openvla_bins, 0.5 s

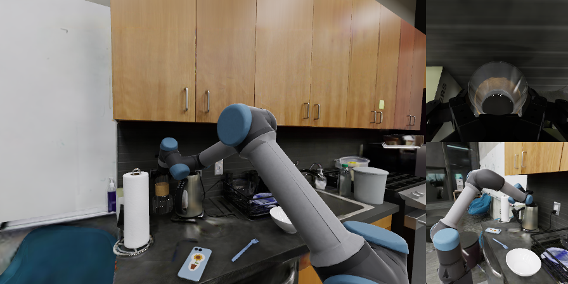R -289 211 971, -31 70 64, 89 -2 45, 66. Camera 455, 1 -100 -6

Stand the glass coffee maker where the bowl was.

128 120 126 128 128 128 79
